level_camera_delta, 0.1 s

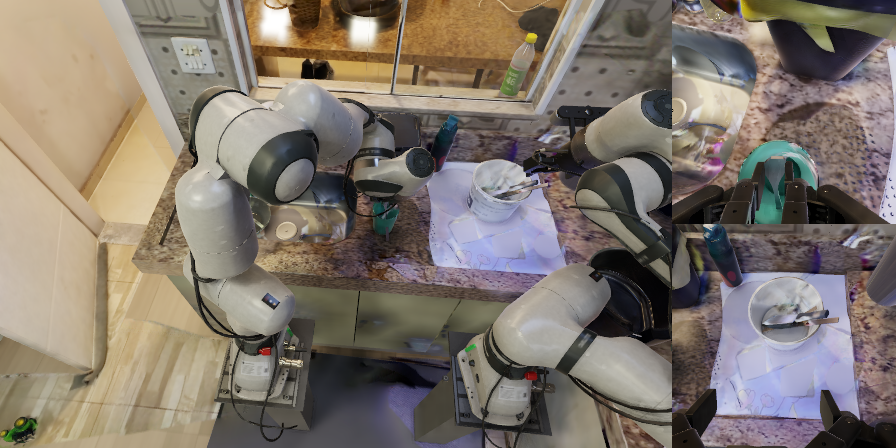R 498 677 617, 4 89 45, 100 0 -9, 89. L 148 911 728, -9 90 43, 99 2 16, 21. Camera 1241, -1 82 57, 100 1 0

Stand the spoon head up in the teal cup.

R500500500500500500501 L500524505501500499479
